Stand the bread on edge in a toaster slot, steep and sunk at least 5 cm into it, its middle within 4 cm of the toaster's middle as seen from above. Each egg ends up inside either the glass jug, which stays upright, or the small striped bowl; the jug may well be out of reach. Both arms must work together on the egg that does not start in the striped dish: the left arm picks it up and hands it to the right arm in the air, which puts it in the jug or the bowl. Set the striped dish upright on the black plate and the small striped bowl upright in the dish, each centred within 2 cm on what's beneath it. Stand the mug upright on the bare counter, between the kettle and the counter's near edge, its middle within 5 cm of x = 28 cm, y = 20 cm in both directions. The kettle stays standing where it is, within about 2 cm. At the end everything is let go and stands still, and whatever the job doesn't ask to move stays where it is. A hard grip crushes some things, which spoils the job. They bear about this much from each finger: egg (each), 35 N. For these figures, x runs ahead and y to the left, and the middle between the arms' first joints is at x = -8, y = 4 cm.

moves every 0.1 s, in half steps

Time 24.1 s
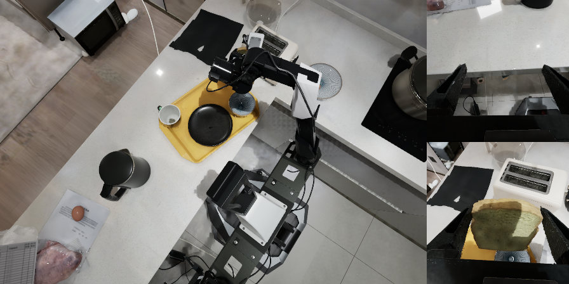C577 R526657366521549584596504473084 L461699183427542554561503579101

R506482505508498491490
R502492503504498495490
hold
hold
hold
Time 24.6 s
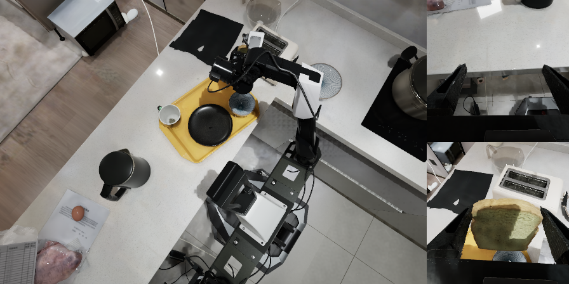C577 R527655366522546586597502474084 L461699183427542554561503579101

hold
R510496510503504498490
R517492520508508497490
R533484538515518494490
R546480553518524491490
R538486541515520494490
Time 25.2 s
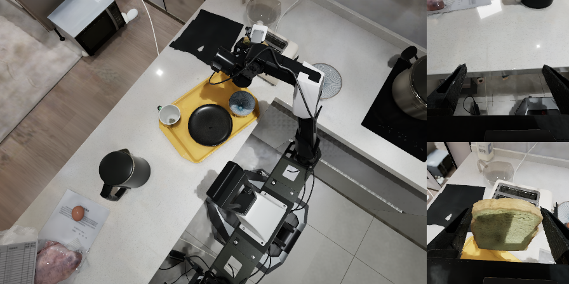C577 R532652373533537587594500465084 L461699183427542554561503579101

R541486542516520495490
R545482551517522493490
R543482545516522495490
R544486547515520494490
R546492556514518492490
